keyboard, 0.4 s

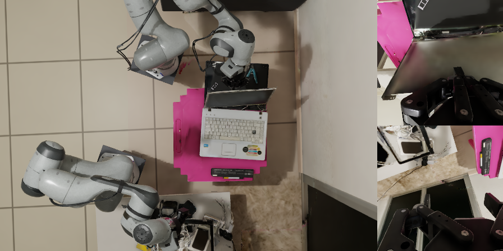R 20 1619 -429, 45 88 -14, 33 -2 94, 87. L 240 1786 155, -4 84 -54, 100 0 -6, 0. Camera 2012, 2 100 -1, 100 -2 0

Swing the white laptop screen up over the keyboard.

L> a4 r11 s55 i7
